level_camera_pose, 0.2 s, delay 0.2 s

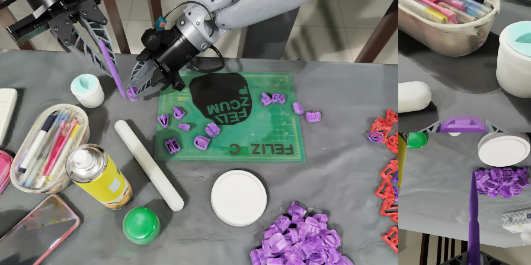R -116 296 244, 56 57 -60, 73 0 68, 6. L -129 487 342, -72 57 -40, -48 0 87, 26. Camera 536, 0 89 45, 100 0 0
R471574311556557440573500568006 L468622335428557460452500587026

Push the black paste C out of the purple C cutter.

R471574311556557440573500568000 L468626336428557460452501588000
